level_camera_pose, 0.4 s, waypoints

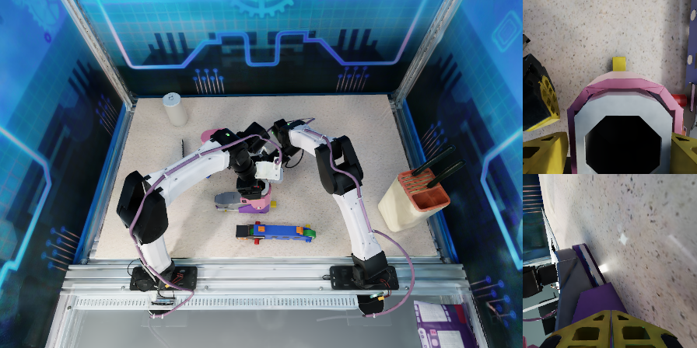R -35 907 504, -76 50 -42, 46 86 21, 0. L -25 806 418, 29 96 1, -4 2 -100, 61. Camera 951, -1 87 49, 100 2 0
R491727376424550458546586521000 L494702355529596501496502400061

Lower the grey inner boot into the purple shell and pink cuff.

L493701354528596500496501400061
